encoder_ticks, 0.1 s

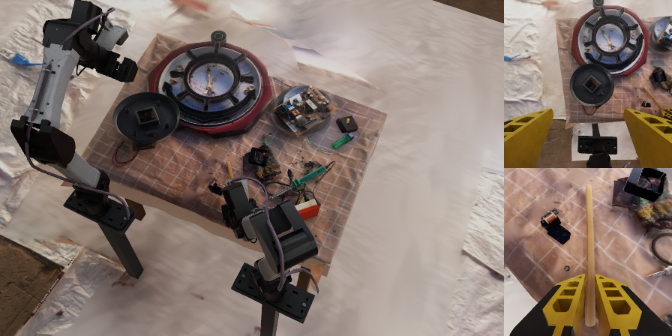R joints 53 76 13 13 10 12, 186 -79 14, 52 40 -76, 61 -79 0, 11. L joints 14 76 98 -84 6 11, 270 330 324, 48 1 -88, 3 -100 0, 93. Camera -401 -417 1281, 48 24 -84, 45 -90 0
2647,2910,2191,2197,2164,2179,11,2207,2917,3166,1090,2119,2177,93

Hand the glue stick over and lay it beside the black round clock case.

2644,2808,2193,2184,2160,2179,0,2178,2901,3115,1111,2145,2239,56
